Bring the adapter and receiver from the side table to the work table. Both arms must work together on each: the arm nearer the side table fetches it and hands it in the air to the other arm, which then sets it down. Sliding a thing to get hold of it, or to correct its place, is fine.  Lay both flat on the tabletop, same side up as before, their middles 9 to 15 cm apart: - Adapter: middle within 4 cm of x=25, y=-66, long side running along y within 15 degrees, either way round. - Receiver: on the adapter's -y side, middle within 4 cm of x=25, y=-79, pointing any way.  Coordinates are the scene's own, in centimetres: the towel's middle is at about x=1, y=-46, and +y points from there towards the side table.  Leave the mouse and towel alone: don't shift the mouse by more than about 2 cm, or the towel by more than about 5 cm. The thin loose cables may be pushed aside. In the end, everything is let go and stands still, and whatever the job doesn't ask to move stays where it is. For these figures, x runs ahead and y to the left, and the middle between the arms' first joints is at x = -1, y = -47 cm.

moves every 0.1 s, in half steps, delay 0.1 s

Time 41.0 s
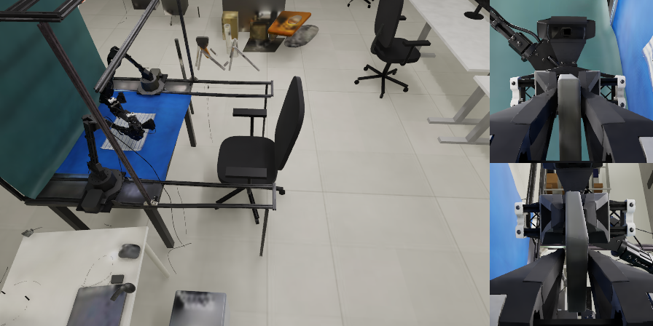C551 R302791585582500443499400499014 L313792581456500590499600499014

hold
R498500496
R498500496
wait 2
R498500496
R498500496
R498500496
L500500500500500500540
L498500500500500500540
L500500500500500500540
L500500498500500498524
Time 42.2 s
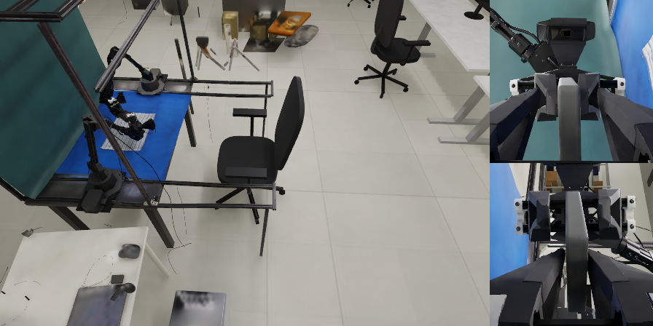C551 R302791584582500442499400499014 L313792581457501590499600499056

L498500500500500498511
hold
hold
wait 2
L509498475
L519498453
